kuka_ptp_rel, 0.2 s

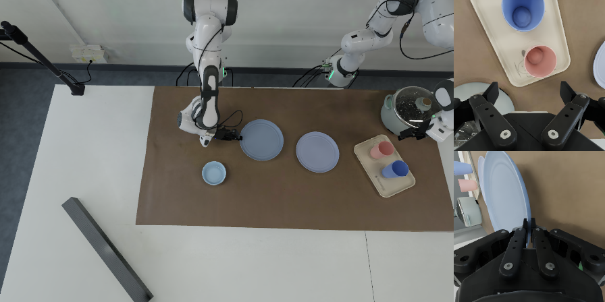R joints 34 11 -37 -133 71 112 -47, 496 -238 68, 3 82 -58, -3 -58 -82, 7. L joints 9 -1 2 -113 -6 110 12, 533 526 209, 1 -10 -100, 7 -99 10, 88. Camera 953 -294 1300, -30 -1 -95, -2 100 0

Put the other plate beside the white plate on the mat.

R: PTP_REL {A1 1.21, A2 1.07, A3 1.51, A4 1.32, A5 2.68, A6 1.93, A7 1.32}
R: GRIP(0.1)
